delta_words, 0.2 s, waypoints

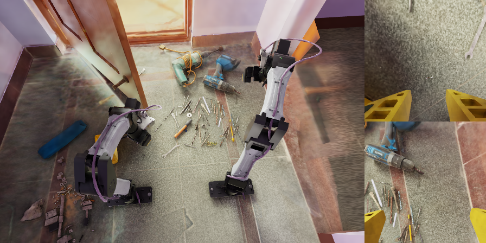R 334 702 589, 2 87 49, 100 1 -7, 94. L -196 854 359, 14 99 1, 85 -11 -52, 37. Camera 964, -1 88 47, 100 1 0

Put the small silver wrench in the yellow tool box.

R right 0 tipaway 0 open 1 L right 31 down 25 near 9 tipnear 4 cw 5 tipleft 5
